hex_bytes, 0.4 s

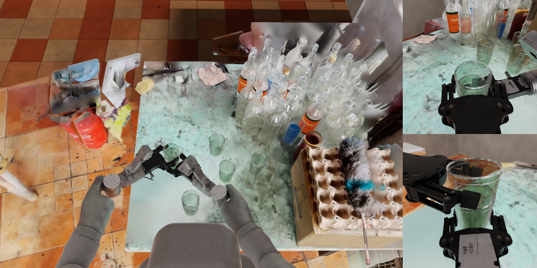R -99 1210 563, -74 15 65, 66 0 75, 58. L -104 1140 561, 77 19 61, 62 -1 -78, 62. Camera 1272, 1 87 50, 100 -2 0

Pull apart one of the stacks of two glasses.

8127F48018008008005E87FD7FE8028097ED802553
